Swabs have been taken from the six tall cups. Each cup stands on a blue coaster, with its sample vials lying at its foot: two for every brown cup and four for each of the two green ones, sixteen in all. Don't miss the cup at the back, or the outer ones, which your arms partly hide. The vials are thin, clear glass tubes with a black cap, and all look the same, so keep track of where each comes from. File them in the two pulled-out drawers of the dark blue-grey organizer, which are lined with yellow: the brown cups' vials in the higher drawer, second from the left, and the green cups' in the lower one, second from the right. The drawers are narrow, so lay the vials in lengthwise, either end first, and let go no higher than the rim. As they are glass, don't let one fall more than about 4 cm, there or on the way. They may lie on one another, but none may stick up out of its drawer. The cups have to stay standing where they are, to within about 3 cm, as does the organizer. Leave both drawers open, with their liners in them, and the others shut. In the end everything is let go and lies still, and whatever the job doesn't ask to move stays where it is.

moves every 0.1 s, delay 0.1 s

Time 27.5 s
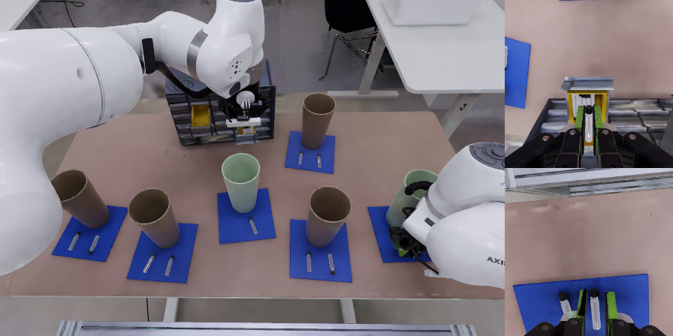C553 R589676320500600496401501511021e619549224 L493647399499600509400500490008e427559294

R500507500 L501511501
R500504501500500500479 L501504501501499500514
R501502501500500500479 L501502501501499500505
R500501501500500500482e509501505 L501501501501500500505
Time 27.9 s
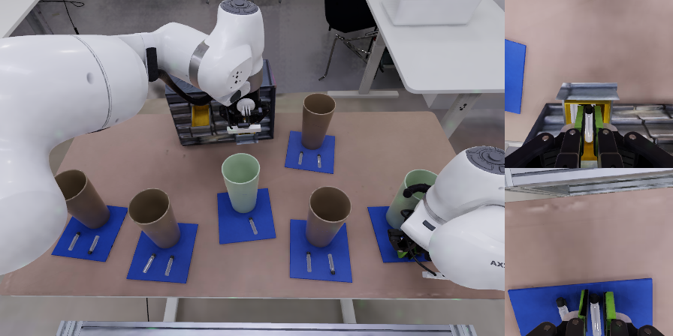C553 R589678320500600496401500510013e622548227 L493651399499600510401500490012e428559295

R500501501500500500492e511501505 L500499501
R498491501500500500492 L500493501
R497481501500500500492 L500487501
R486463503 L500479500
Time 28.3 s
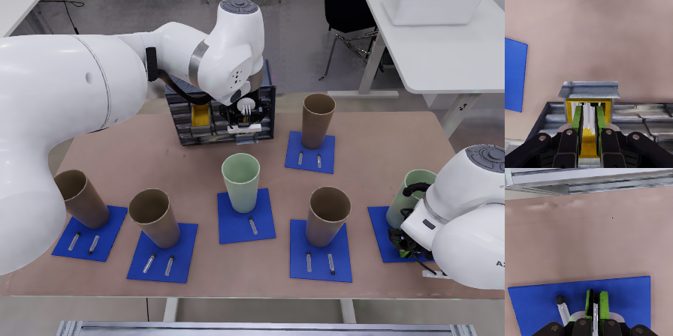C553 R588676320500600497401500510008e625549227 L493649399499599510401500490012e427559294

R475455505 L500475500
R462453513e514499514 L497475489
R459456521499499500492e504490529 L493476478
R460464534499497500492 L487479458500500500514
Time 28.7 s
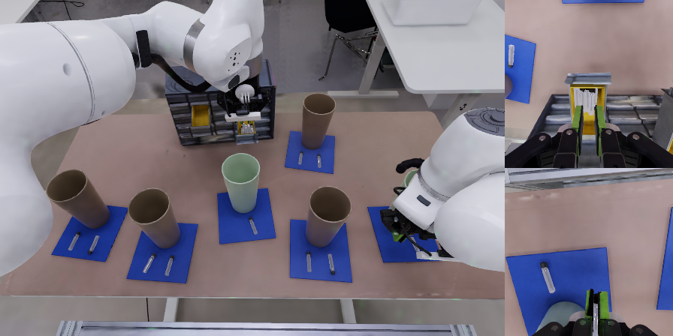C553 R577658324499600497400499509008e628551225 L492639397499599510400500490012e425556290

R465468543500497499492 L482481446500501501514
R467477550500497499492 L480487438499502501511
R465480551500496500492 L480489439500503500500
R463487551500496500492 L480496439499503500500
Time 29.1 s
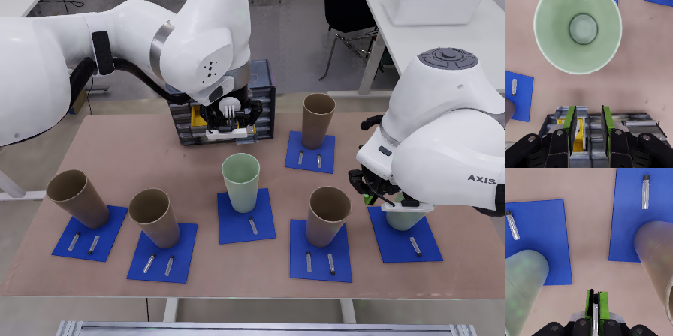C553 R561645342499600498400499504008e619544243 L486631374499600508400500493027e413547274

R460490550500496499492 L479498438499503500500
R454494546500496499492 L480504438499503500500
R452495545500497499492 L480507438499503499500
R452497543501497499492 L479513439499504499500
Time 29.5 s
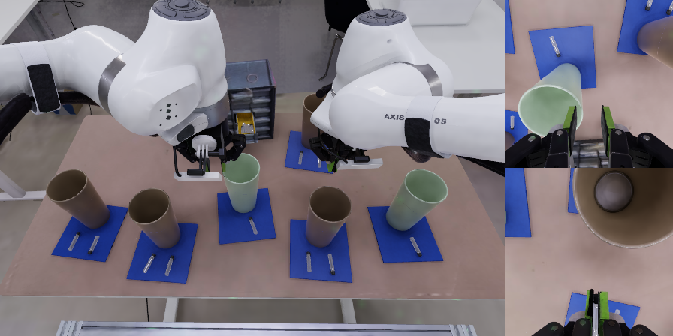C553 R539642363499600499400499497008e600543265 L476632344499600506400499499027e396543253

R452497542501496499492 L478516441499504499500
R451498541500497499492 L475522444499503500500
R451497542500498499492 L472525447500503499500
R450498543 L466532457
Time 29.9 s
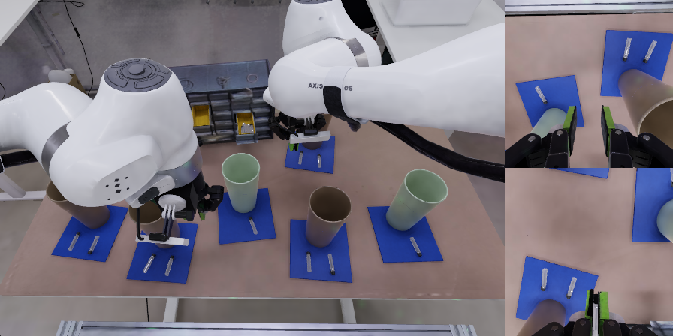C553 R520642377499600499400499492008e585549279 L467639323499600504400499504027e383546239

R450498542501499499492 L461537465500502499500
R456498539 L462541481
R460498536 L466541492
R473499526 L479534500
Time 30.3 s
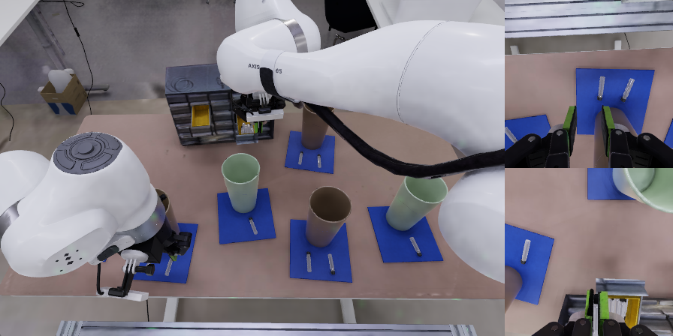C553 R497642394499600500401498490008e568563295 L449656310500600503400500506027e370553226

R482500518 L490526501
R495499508 L499510503
R501498504 L500503503
R504499502 L501498503
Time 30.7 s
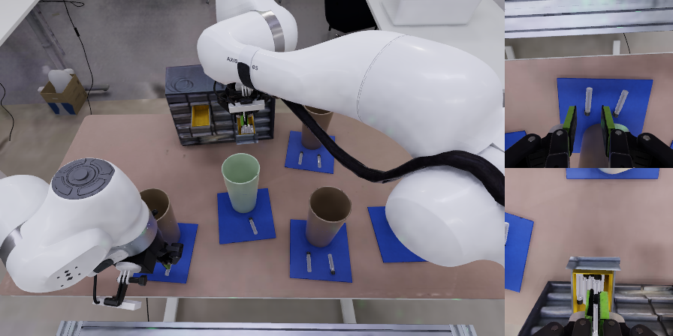C553 R492642398499600499401499490008e563571301 L447663310501600503400500506027e370553225

R503499502
R502499503
R502499503
R502500502
R501500501
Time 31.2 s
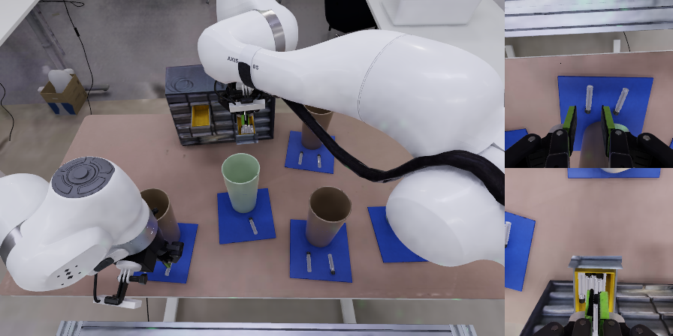C553 R493642399499600500400499490008e563571301 L447663310500600504400500506027e370553226

hold
hold
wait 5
R501506501 L500509500
R501513501 L500519500
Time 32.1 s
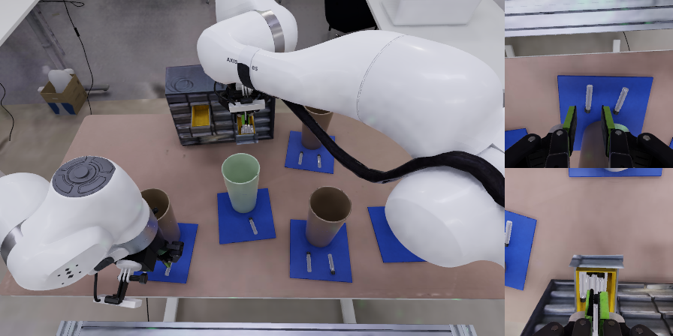C553 R493642399500600500400500490008e563571301 L447663310500600503400500506027e372552227

R501520501 L501527501
R500521500 L502528502
R499515500 L501522502
R499510500 L500518502
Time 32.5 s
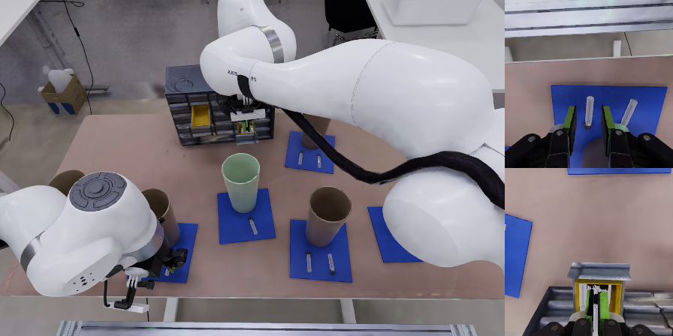C553 R493649399500600500400500491008e562572301 L447673310500600503400500506027e376549232

R499504500500500500514 L499510501
R500503499500500500505 L500507501
R499500499500500500505e505499504 L500503501500500500473
R500499500e506499504 L500502501500500500473
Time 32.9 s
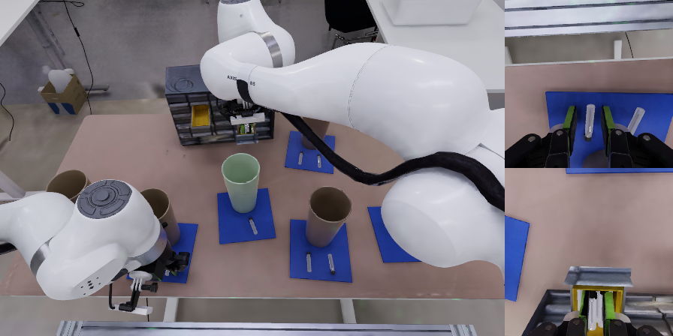C553 R493651399501600500400501491012e562572301 L447678311500600503400500506024e379547235

R500492501 L500500501500500500476
R500486500 L499500500500500499486
R499478497 L500493500500500499492
R500475498 L502486499500500500492
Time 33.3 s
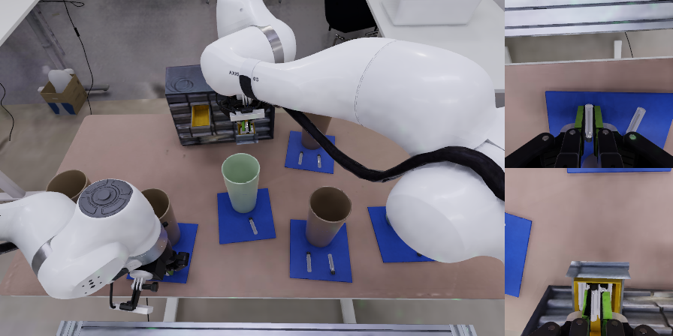C553 R493648399501600500400501491012e564571302 L447677311500600503400500506008e379547235

R509477493 L508473497500500500492
R517482487 L515466497
R534488474499500501519 L524460498
R544491465500501501519 L530459501500498500492
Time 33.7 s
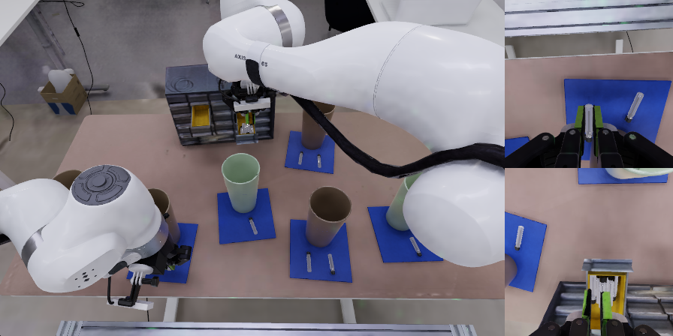C553 R498639396501600500400501491014e568566298 L451666311501600504400500506008e375549232

R553495459500503501517 L533460509
R553496457500504501506 L531463517500498501492
R553498458500505500500 L525468529500497501492
R553498458500505500500 L521471536500497501492e524489526
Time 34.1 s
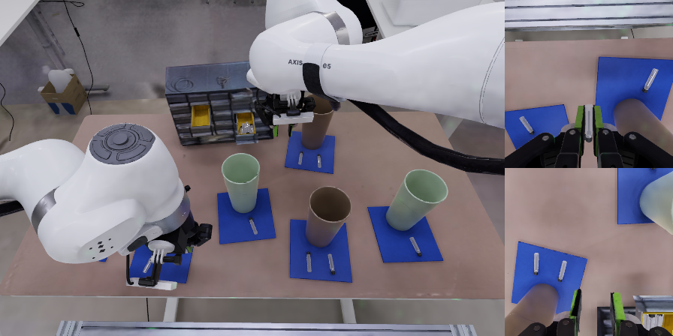C553 R519635379500600498400500496032e584550281 L464650316501600504400501503008e379547236

R551498457500506501500 L512477545500497501492e523491528
R552498456500506501500 L508480548500496500492
R551500456501506500500 L503485549500497500492
R550502455501507500500 L500487549501497500492
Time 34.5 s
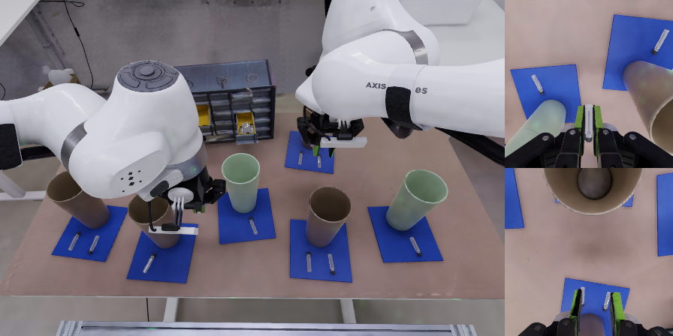C553 R541634362500600498400500505031e601543262 L469641335500600505400500497008e389543247

R549505454500507500500e534502445 L497490551501497500492
R549508454500506501500e531507443 L497490551500498500492
R546513453500506500500 L496491551500498500492
R543517451500506501500 L496491551500497500492
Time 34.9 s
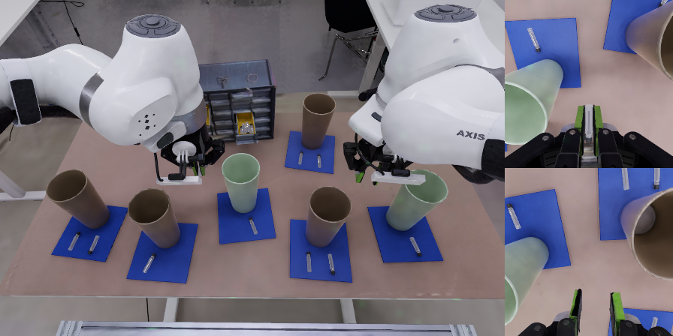C553 R562636343500600497401500516031e616544240 L467637357500600506400500493008e398543258

R544524455500505500500 L496491550
R546529459500504500500 L496491551500499500492
R547537470500503500500 L496491550
R548542479 L497492549
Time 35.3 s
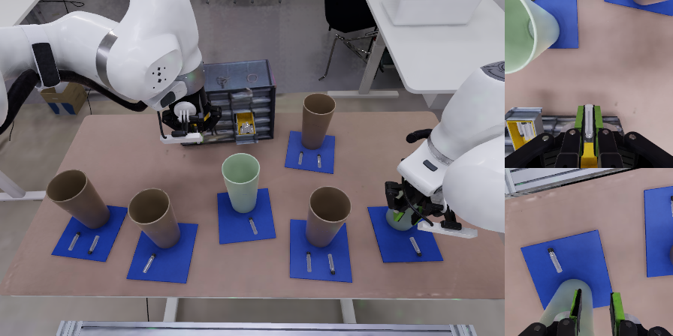C553 R580646325499600496403500523031e626552221 L465633378499600508401500490008e406545270

R541546490 L497493542
R533548495 L498494536
R518538499 L500497522
R509529500e503493514 L500498515
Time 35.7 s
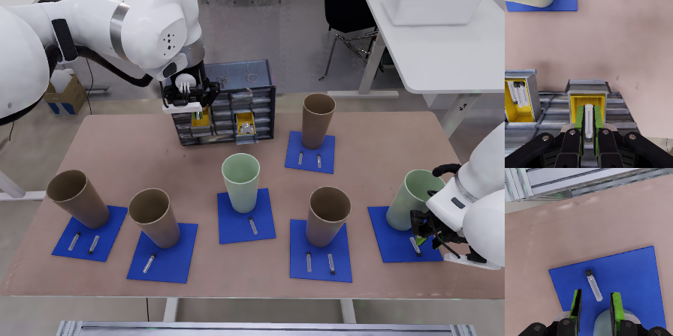C553 R596664320499600496403500524031e626555214 L463632395499600507401499490008e413548281

R501512501e507498509 L501499505
R499504500 L501498501
L501499499
L501499499
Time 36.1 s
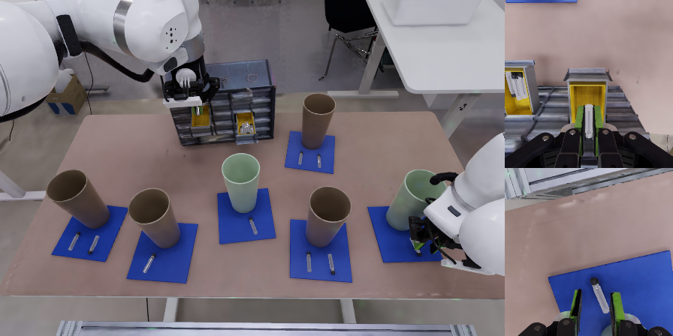C553 R597669321499600496403500524031e627554218 L463631398499600507401499490008e415550284

L502499499
hold
hold
hold
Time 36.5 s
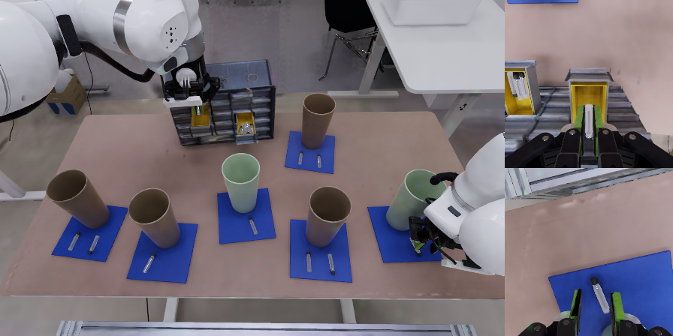C553 R597669321499600496403500524031e627554217 L463631398499600507401500490008e415550284

hold
hold
R500510501 L500508499
R501519501500498500500 L500516499
R501523501 L501522501
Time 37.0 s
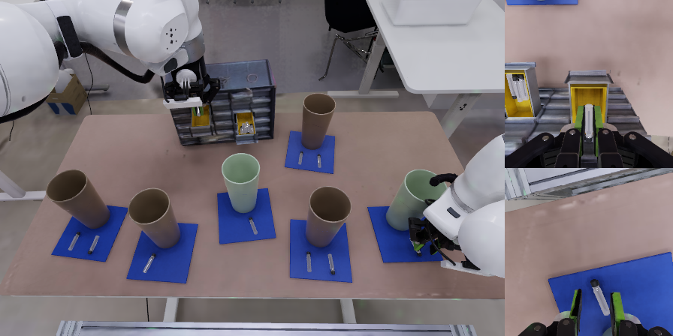C553 R597671320499600496403500523031e626553218 L463633397499600506400500490008e415550284

R501518502 L501522502
R501510501e506497511 L501517502
R501507501e508499509 L500511501
R499503501500500500469 L500505501500499500514
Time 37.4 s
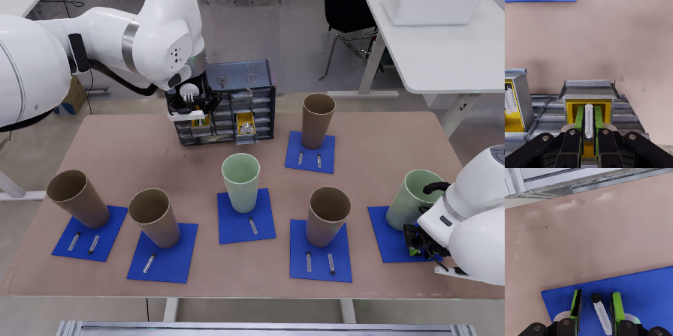C553 R597678320499600496403500522031e625550224 L463641397499600507400500490008e415550285

R499502501500500500469 L501503501500499500505
R500502500500500500471 L501501502500500500505
R500502499500500500482 L501499502
R498490499500500500492 L500493502
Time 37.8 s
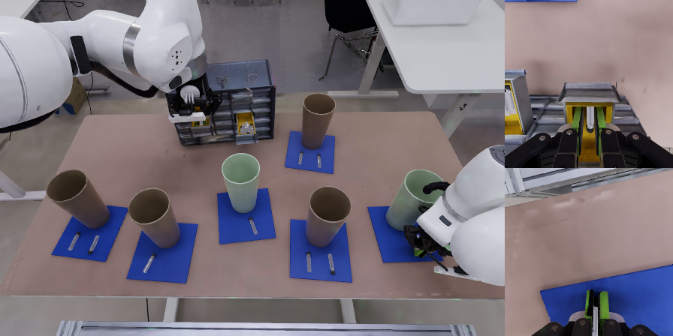C553 R597678321499600497403500522008e627551224 L463641397499600506401500490012e415550285

R497479499500500500492e516513483 L500488501
R485458498500500500492e524520475 L500479500
R475448497 L500475500
R461447503499498500492 L496477489
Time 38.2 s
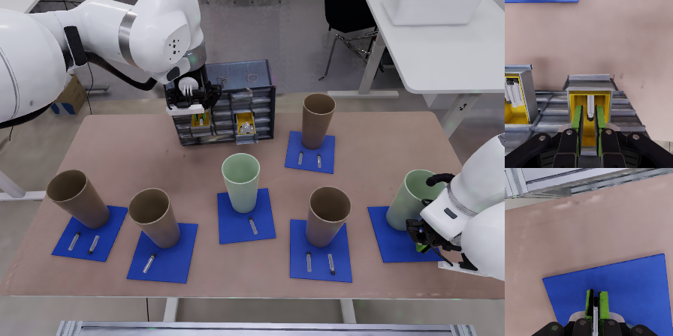C553 R592664320499600497403499522008e632555220 L463634398500600507401501490012e414549283

R455451511499497499492 L493482479
R451460526500496499492 L486487457500501500514
R452466536500495499492 L481490444500502501514
R455476545499494500492 L477494434500505501511
